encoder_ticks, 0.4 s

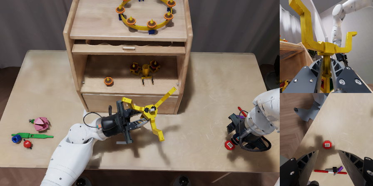R joints 36 -62 -106 -94 27 -23 13, 363 -409 68, 0 0 -100, 83 56 0, 58. L joints 76 -80 -66 -70 -31 -38 -68, 402 -78 222, 10 -91 41, -93 -24 -29, 18. Camera 94 -45 861, 52 -1 -85, -1 -100 0
2455,1337,842,974,2354,1782,2198,58,2913,1138,1297,1251,1697,1614,1279,18

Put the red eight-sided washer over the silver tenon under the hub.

2399,1345,863,1001,2353,1800,2182,51,2913,1138,1297,1251,1697,1614,1279,0
